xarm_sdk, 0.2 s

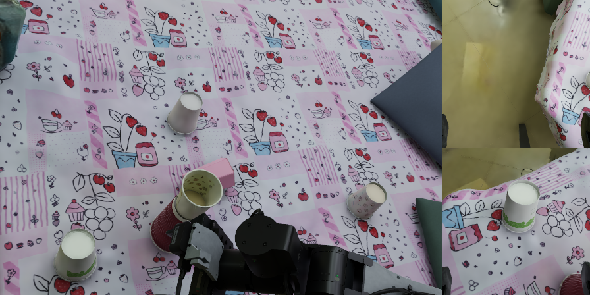R 196 -48 181, 56 55 -62, 75 -66 9, 97. L 269 277 322, 46 1 -89, 3 -100 0, 98. Camera 76 199 846, 32 -53 -79, -50 -80 33
right.set_servo_cartesian([196.2, -47.8, 181.0, 172.2, -50.9, 54.7])
right.set_gripper_position(840)
left.set_servo_cartesian([268.9, 277.3, 321.7, 179.7, -27.6, 1.8])
left.set_gripper_position(850)

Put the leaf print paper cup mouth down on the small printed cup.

right.set_servo_cartesian([208.7, -30.7, 164.1, 174.9, -53.0, 50.1])
right.set_gripper_position(845)
left.set_servo_cartesian([269.0, 277.3, 321.9, 179.8, -27.7, 1.7])
